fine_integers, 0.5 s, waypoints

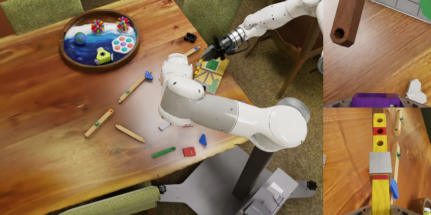R 484 -105 101, 29 90 -31, 39 19 90, 12. L 385 73 71, -5 -36 -93, -78 -56 27, 30. Camera -33 693 1204, 36 -36 -86, -71 -70 0
48413,-10529,10087,-7897,-24158,-18344,1189,38475,7313,7110,24953,-12217,1601,3050

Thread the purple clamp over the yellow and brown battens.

47989,-10669,10287,-7884,-24145,-18373,0,37629,8165,8510,23035,-13353,1321,0
